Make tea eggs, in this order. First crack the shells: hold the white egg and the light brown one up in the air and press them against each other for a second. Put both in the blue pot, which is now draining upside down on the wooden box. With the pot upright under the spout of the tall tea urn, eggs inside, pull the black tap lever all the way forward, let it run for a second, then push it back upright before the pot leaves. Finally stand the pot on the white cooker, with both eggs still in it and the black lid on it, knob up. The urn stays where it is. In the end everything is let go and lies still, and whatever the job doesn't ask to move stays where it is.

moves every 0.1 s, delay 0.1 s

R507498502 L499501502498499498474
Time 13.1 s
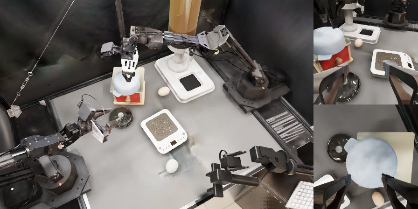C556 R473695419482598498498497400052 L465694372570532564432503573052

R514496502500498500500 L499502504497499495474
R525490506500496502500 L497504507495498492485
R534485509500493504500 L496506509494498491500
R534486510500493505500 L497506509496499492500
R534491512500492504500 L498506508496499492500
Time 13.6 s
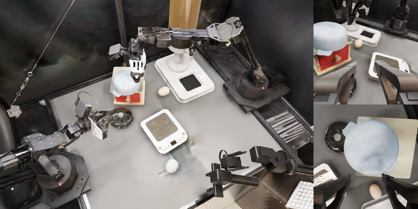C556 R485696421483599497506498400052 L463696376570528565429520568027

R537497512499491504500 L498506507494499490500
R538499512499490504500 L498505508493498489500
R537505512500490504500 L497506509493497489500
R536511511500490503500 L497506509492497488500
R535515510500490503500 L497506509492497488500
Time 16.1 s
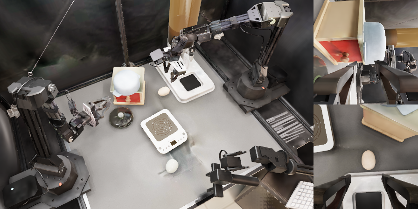C556 R517710430478597490541500409052 L454713402562503578496600499027

L504497505
L505496505
L507497505
L508497505501501499500
L506497503
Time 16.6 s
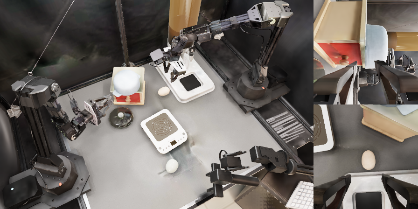C556 R517710430478597490541500409052 L455713404562503579499600497027

L504496501
L503496500
L503495500
L503495500
L502495500
L501495500
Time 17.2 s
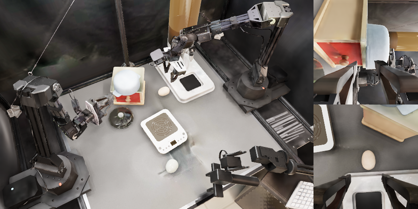C556 R517710430478597490541500409052 L456713405562503578500600497027

L501496500
L501497500
hold
hold
hold
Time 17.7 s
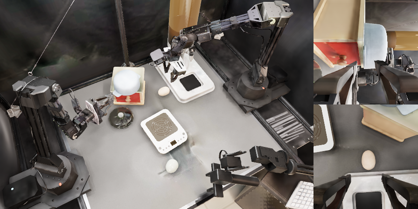C556 R517710430478597490541500409052 L456712405562501578500600498027

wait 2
L503500504
L507501507
L511501512
L514502515
L511503513
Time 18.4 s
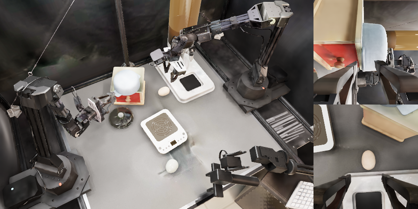C556 R517710430478597490541500409052 L459712408563500578500600500027

L507504509
L503504505499499500474
L501505502499499500474
L500505501499499500487
L499504501
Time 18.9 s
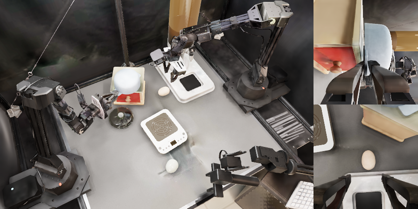C556 R517710430478597490541500409052 L461712411562501578500600500004

L500503501
L500503501
L500503500
L500501500
hold
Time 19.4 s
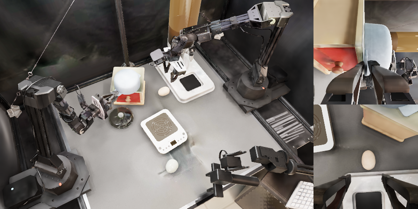C556 R517710430478597490541500409052 L461713411562501579500600499004

hold
L500495500
L500489500
L500475500502500502497
L500465499503500504497
L500457498507501509497
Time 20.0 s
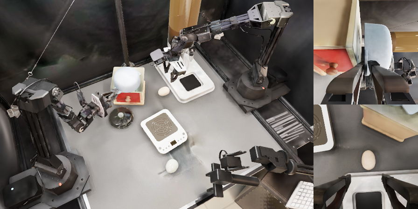C556 R517710430478597490541500409052 L461706412561500579497600502004

L500455496509501512497
L499463496509500512497
L499471497507500510497
L500484498514500519497
L500492500523500529497
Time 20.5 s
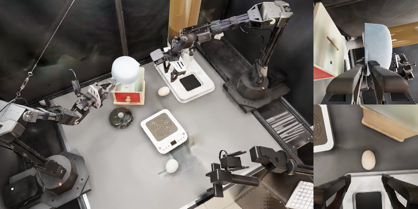C556 R517710430478597490541500409052 L461692411562502579481597513004

L500496501533500539497
L500496501538500545497
L501496500540501548497
L501497500539500548497
L500497501539500548497
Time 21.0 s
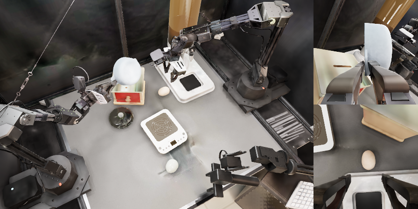C556 R517710430478597490541500409052 L461691411562502579426535558004

L501497500539500548497
L500497501539500547497
L500497501539500547497
L499497501535500542497
L499498501531500537497
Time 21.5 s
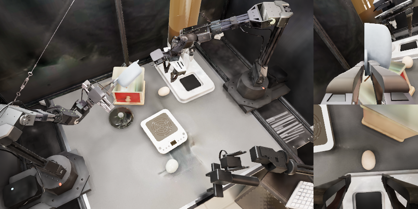C556 R517710430478597490541499409052 L462691410562502578439439550004

L504499496519499523497
L509501490508498511497
L519502479504498507497
L523503472504497507497
L521504472504497506497
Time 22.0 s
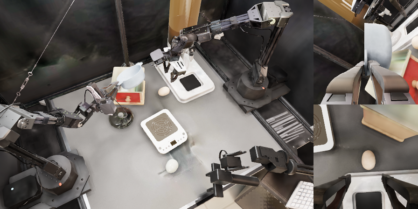C556 R517710430478597490541499409052 L468691405561502580459415533004

L521505472504496507497
L521505472504495508497
L522506471504496508497
L522511471504496508497
L521516473504495508497
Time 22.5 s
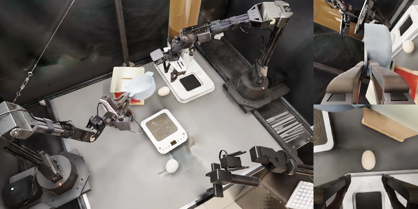C556 R517710430478597490541499409052 L479692392557502582472406522004

L521516475504495508497
L522516475505496508497
L522518476506495508497
L523519476506496508497
L524519475506496508497
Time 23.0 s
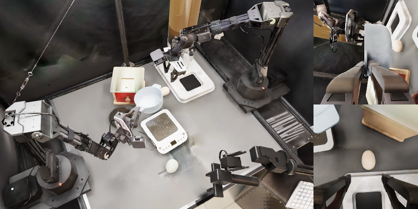C556 R517710430478597490541499409052 L489700380552503585487401511004

L524519474506496508497
L522518475506496507497
L514511484503498504497
L511512489502498502497
L509513492501498501497
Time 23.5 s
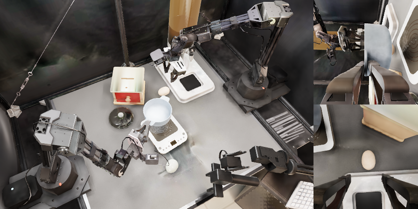C556 R517710430478597490541499409052 L497707371549502587499400503004

L509514490501499501497
L509512490
L507509492501499500497
L505506495
L503506497
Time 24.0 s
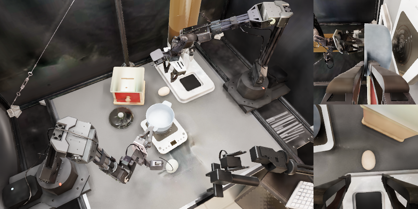C556 R517710430478597490541499409052 L501713368547501588503400500004

L503506498
L502507499
L502507499
L502505498499500497497
L502502499499501497497
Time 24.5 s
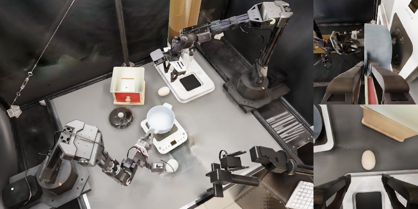C556 R517710430478597490541499409052 L501716367546501589504400499004

L501501499498501497497
L501499500498500497497
L501499500498500497497
L501499500498500497497
L503503497
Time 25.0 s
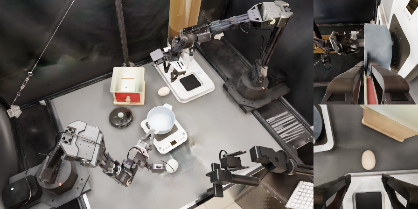C556 R517710430478597490541499409052 L501717367547501588503400499004

L504507495
L504509495
L502509497
L500505500500500500521
L500502500500500500521
